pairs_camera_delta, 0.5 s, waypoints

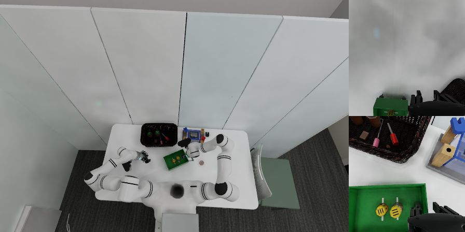R 91 311 1448, -11 28 95, 92 -34 20, 28. L -199 318 1375, 30 29 91, -53 -74 41, 27. Camera 1462, 1 -50 -86

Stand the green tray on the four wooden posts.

R: position x=-1 y=+3 z=+4 rotation rx=-0.4 ry=+0.0 rz=-0.1 grip=-28 | L: position x=+0 y=+0 z=+0 rotation rx=-0.1 ry=+0.0 rz=+0.0 grip=-1
